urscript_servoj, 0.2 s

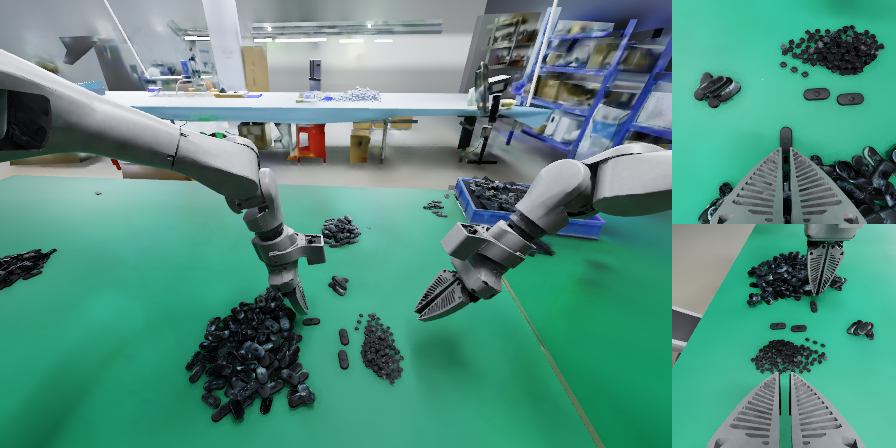R joints 62 -71 -154 -116 46 -9 49, 263 -157 129, -3 54 -84, 100 8 2, 12. L joints -39 39 129 -106 -65 44 -29, 334 108 51, 3 -20 -98, -99 -11 0, 7. Base. Camera -117 23 593, 84 1 -54, 1 -100 0
servoj([1.0761, -1.2314, -2.6875, -2.0196, 0.7979, -0.1495, 0.8473]) # right
rq_move(230) # right
servoj([-0.6853, 0.6860, 2.2459, -1.8556, -1.1323, 0.7624, -0.5073]) # left
rq_move(241) # left
set_base([0.000, 0.000, 0.0000])

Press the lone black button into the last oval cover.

rq_move(226) # right
servoj([-0.6657, 0.6545, 2.2266, -1.8366, -1.1529, 0.7733, -0.4903]) # left
rq_move(245) # left
set_base([0.000, 0.000, -0.0001])
